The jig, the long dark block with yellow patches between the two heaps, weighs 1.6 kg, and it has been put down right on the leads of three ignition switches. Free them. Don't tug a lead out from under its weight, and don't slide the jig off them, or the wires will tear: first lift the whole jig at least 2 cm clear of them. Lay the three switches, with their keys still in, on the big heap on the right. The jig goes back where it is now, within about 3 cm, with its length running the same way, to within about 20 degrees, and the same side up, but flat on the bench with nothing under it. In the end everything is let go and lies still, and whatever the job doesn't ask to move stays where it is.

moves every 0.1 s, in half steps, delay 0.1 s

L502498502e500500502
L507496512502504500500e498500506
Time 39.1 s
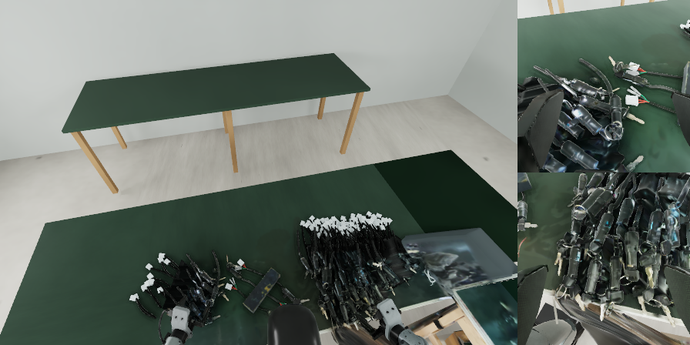C547 R586734311463558573591505542082e590729249 L446737323528529592596496472082e463746258

L517490525506508498500e495498512
L530482540508512498500e491496518
L541476550510516497500e489496523
L555474559510518495500e486494529
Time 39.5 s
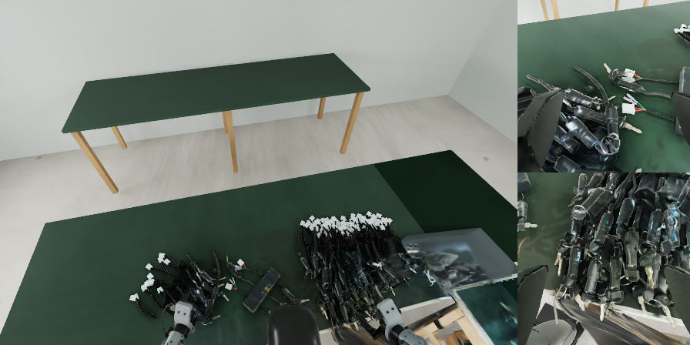C547 R586734311463558573591505542082e590729249 L450734328533525591594497467082e462746261

L567474564510522493500e486492533
L579474564508524492500e484490535
L589474563506526494500e482486539
L597478559502528494500e482484541
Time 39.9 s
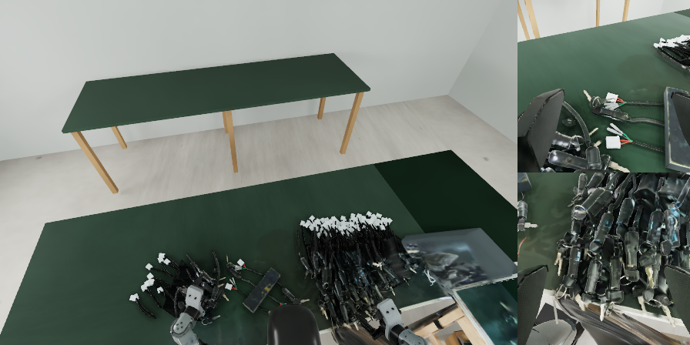C547 R586734311463558573591505542082e590729249 L463730340545519587589496455082e459744266

L605486554498528494500e482482543
L608494544492526496500e484480543
L610504534488524499500e484476543
L609514524484522503500e486474543
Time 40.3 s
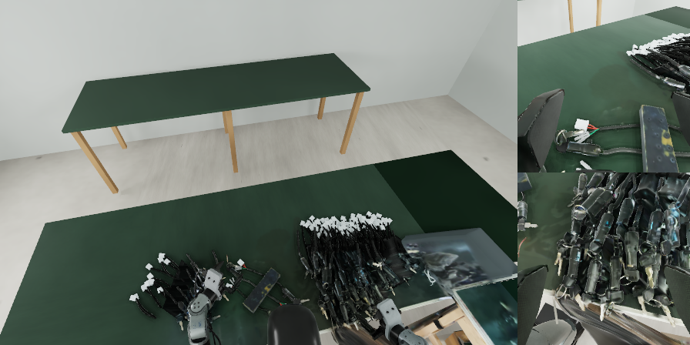C547 R586734311463558573591505542082e590729249 L481728348558521579581494442082e456741274

L603526513480520507500e486472541
L594534503475518511500e486470539
L580544494473514515500e488468537
L567552487473512519500e488470533
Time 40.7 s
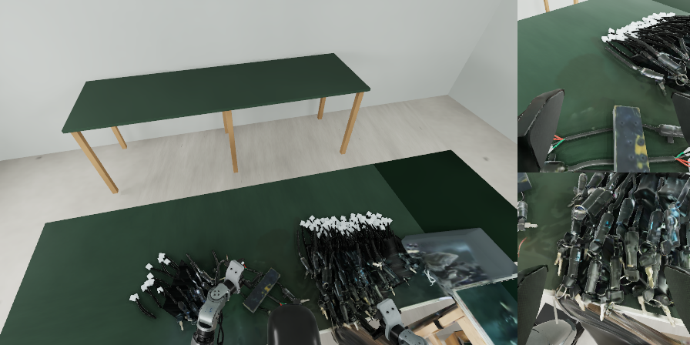C547 R586734311463558573591505542082e590729249 L497734349564536568575491435082e453736280

L551558483473508523500e490470530
L535560478473504527500e491468528
L521560475475502527500e491470524
L509558474477500527500e493472520
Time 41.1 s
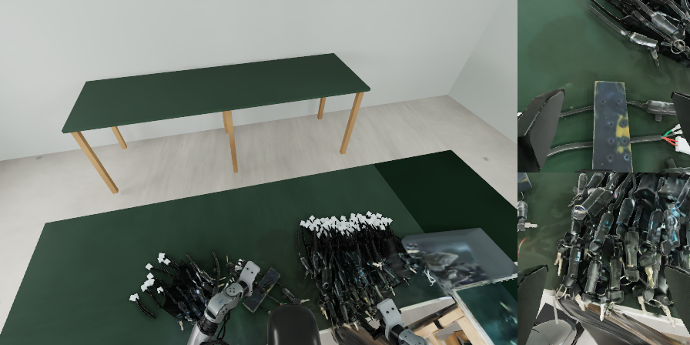C547 R586734311463558573591505542082e590729249 L504746345559556558574492433082e451731285

L499552476479498527500e493474518
L491542480483498527500e495474518
L487534481487498523500e495478514
L485526485489496519500e495482510
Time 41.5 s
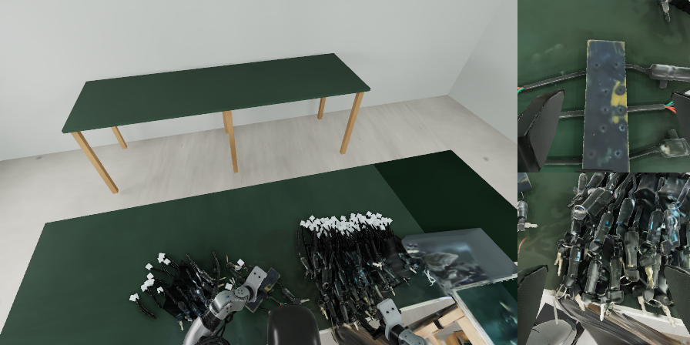C547 R586734311463558573591505542082e590729249 L503756340547572550575496434082e450727288

L486514491493496514500e498486508
L490504499497498510500e500490508
L496494506e500494506
L497488510
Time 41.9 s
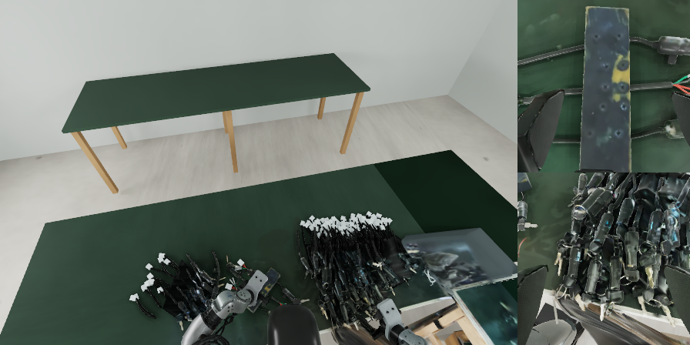C547 R586734311463558573591505542082e590729249 L501760337542578547576498435082e450725288

L497486512
L497486512
L497486512
L497488510
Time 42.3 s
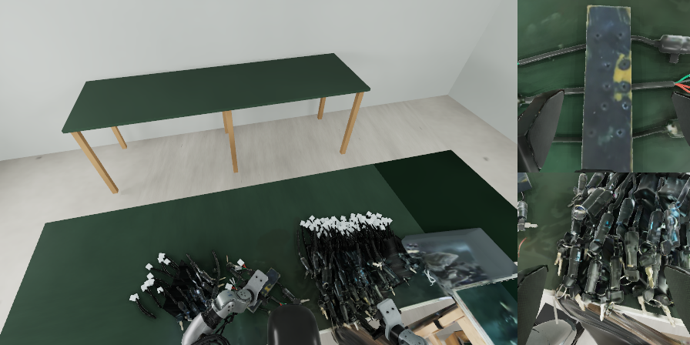C547 R586734311463558573591505542082e590729249 L501760338541578547576499435082e450725289

L500492508
L500496504
hold
hold
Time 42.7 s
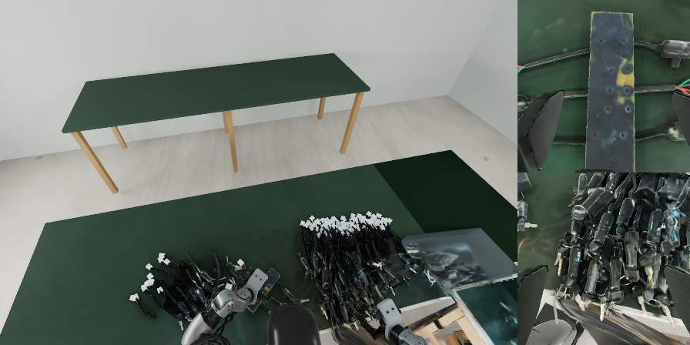C547 R586734311463558573591505542082e590729249 L501759338541577548576500435082e451725290

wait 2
R494500506498492496500 L506518508496500504500
R489502511497486490500 L511538517490500507500
R479504521493472482495 L509564520487500511489
R472506529489462475495 L505580518485500513489
R468506538486452467492e546432538 L499570512491500510488
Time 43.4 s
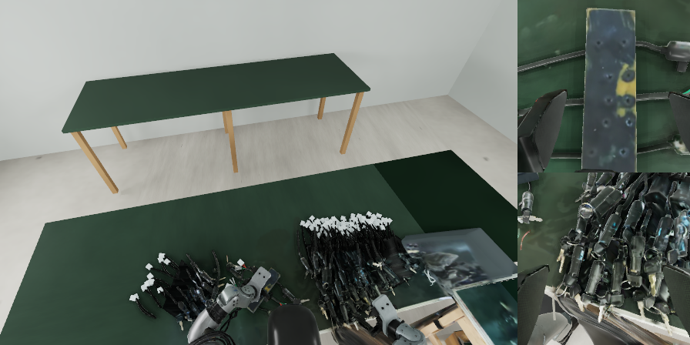C547 R583734314458564564583499556078e594724253 L504767341538582543576498435072e454727292

R466510540484448465494e546420548 L498554508498498506494
R456510540482444467492 L496532502
R458512542484446467495 L500516498
R462512542484446465493 L500506500500502502460
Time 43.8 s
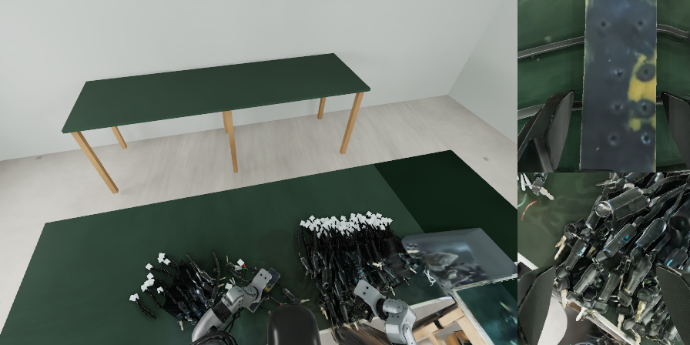C547 R576735322457580543557487581069e600711263 L503773342536583542577499436066e456729293

R466514540482448467495 L502504498500502500460
R470514536482452469494 L500504498500502500460
R472518531481456471500e480444575 L502504498500502500460
R477524527480458469494e476478579 L502504498500500500460
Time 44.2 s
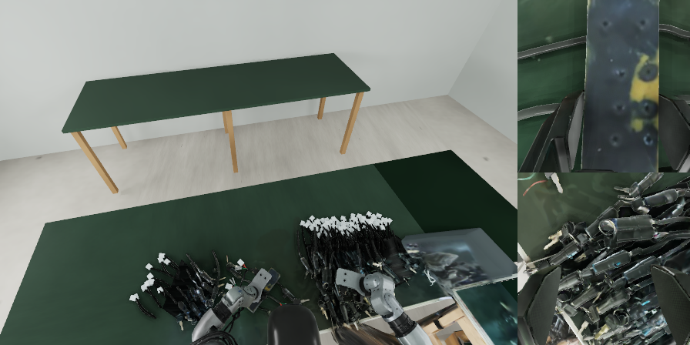C547 R569733331464590525525483595061e600700279 L503774342536583542576499436049e456729293

R481530523476458467495 L502502498500500500460
R489528525478458463494 L502502498
R490518530484458463500 L502504496
R488508537488458463494 L502502496
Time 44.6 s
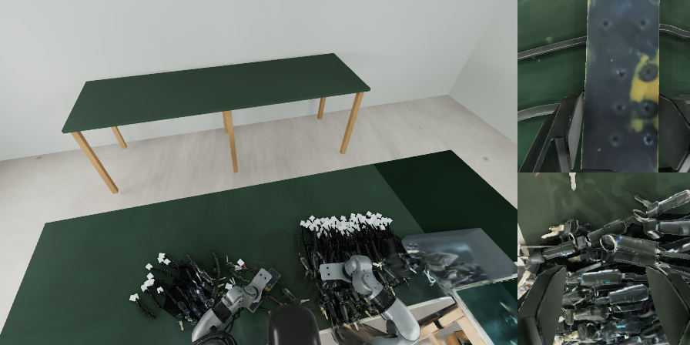C547 R563737336477597505494493600054e593697293 L503774342536583542577499436049e456729293

R484506537486456463495 L502502498
R486510531486460467494 L502502498
R491510526485466471500 L502502498
R495506520491478482500 L502502498
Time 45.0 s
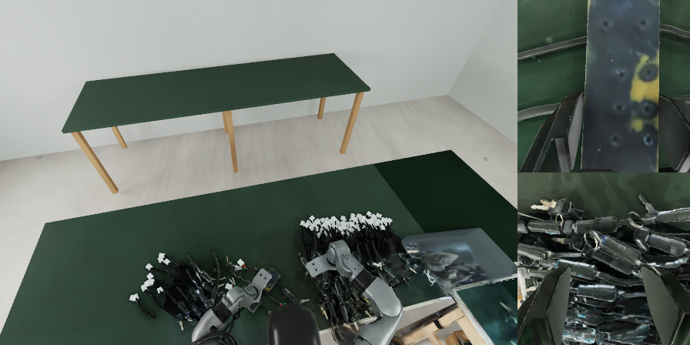C547 R560738342497600494467505594047e584691303 L503774342536583543577500436049e456729293

R495496516497486490500
R497492510
R493486510
R493484510
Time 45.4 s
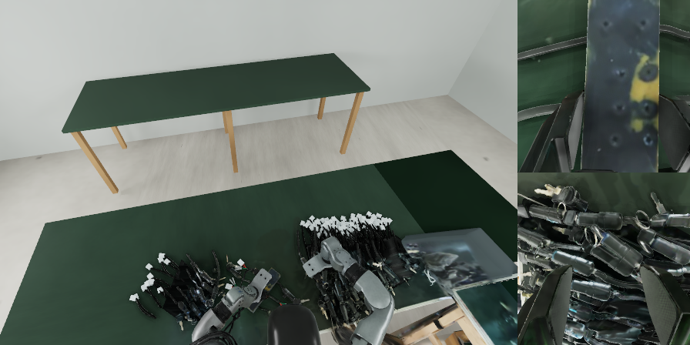C547 R560740342503599490462511592047e580690306 L503774342536583543577500436049e456729293

R491484510
R491482510
R491482510506500502500
R494488506
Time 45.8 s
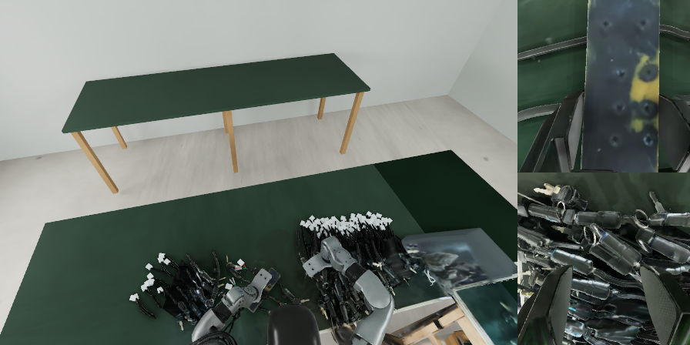C547 R560739343503600491462509592047e580689306 L503774342536583543577500436049e456729293

R496494504
R496496502 L500502496
R498496502 L500502496
L500502496
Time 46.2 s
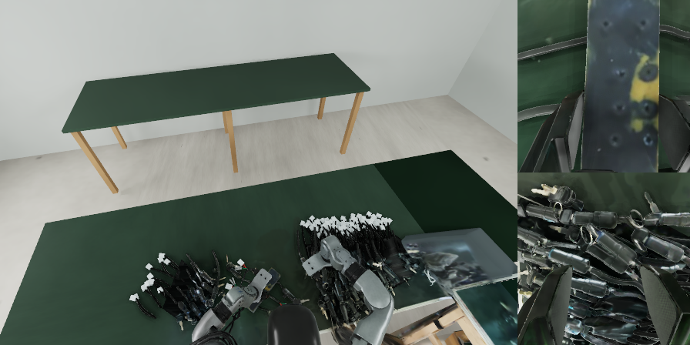C547 R559738344502600492462508592047e579689306 L503774342536583543577500436049e456729293

hold
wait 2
L500482498
L500462498
R494502496500490500500 L498426496
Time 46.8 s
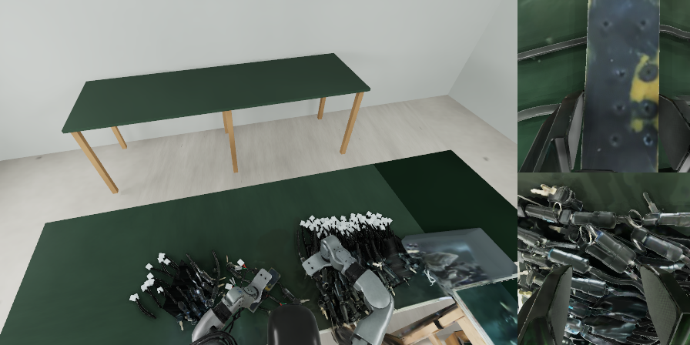C547 R559738344502600492462508592047e580688306 L502774341534584541577500436049e455728293

R488502493502482502500 L500392502
R477504487506464502500e502480492 L480376503508506492490
R469508482508452502500e502478492 L464372508517508487490
R461514472506440502500 L438402497517512489490
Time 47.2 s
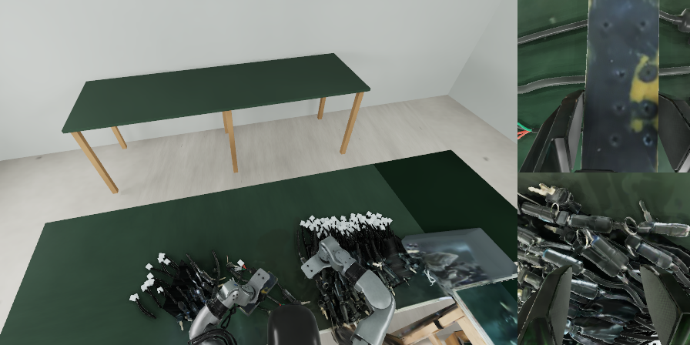C547 R555737343502600497446504584047e580687305 L496762336533588535575498433049e451722291

R458520468504432504500 L431434484515514491490e435432433
R453514472508428504500 L429450482517516489490e438426413
R453514472510426505500 L424448492521518489490
R451514471510426505500 L436444505527518487490
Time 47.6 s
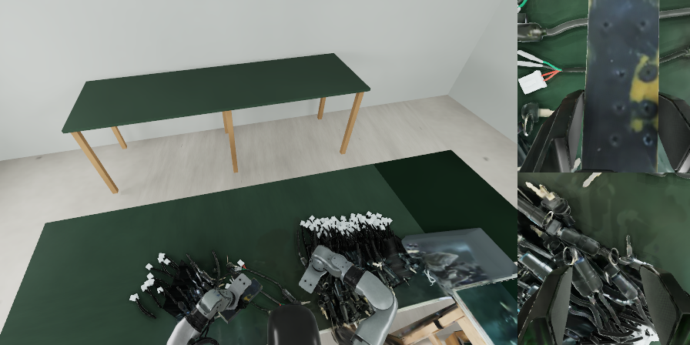C547 R547739338499600501417499556047e580686304 L478761326535590527572493431049e442709279

R452514469510426505500 L449438511529522489490
R452514469510426505500 L463438520529520489490
R452514469510426505500 L470438529531518490490
R452514467508426504500 L458438528531518490490
